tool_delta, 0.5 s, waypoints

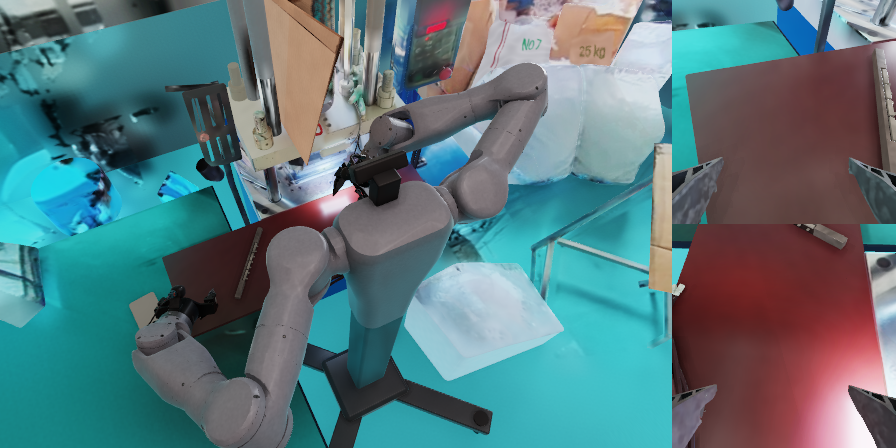R 18 1008 735, -51 82 -27, -46 0 89, 82. L -357 1052 478, -2 62 78, 100 -6 7, 82. Camera 1159, 0 83 55, 100 0 0

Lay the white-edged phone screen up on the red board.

R500500500500500500501 L471358510535455465501
